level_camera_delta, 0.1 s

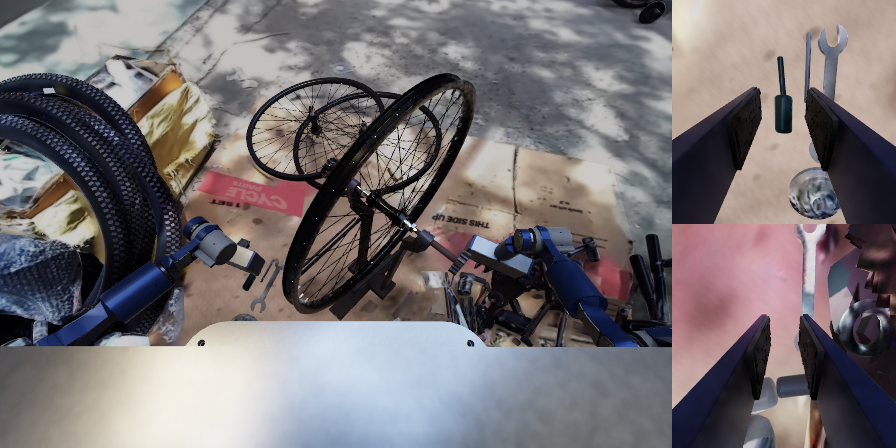R 452 899 419, 14 96 24, 87 0 -50, 21. L -251 837 388, 8 98 19, 92 0 -38, 33. Base. Camera 918, 0 84 54, 100 0 0

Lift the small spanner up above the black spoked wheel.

R494501503500500500499 L500500500500500500499 B500500500
